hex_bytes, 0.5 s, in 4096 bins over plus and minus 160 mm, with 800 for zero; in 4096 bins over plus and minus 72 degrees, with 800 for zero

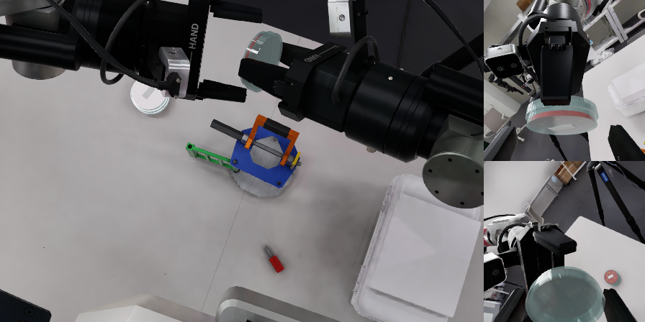R 31 628 212, -83 31 46, 53 70 48, 72. L 3 638 226, 98 10 -14, -17 64 -75, 87. Camera 1067, 0 99 16, 100 0 0

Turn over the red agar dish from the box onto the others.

8008008008008008005F98377FD85F800800800013
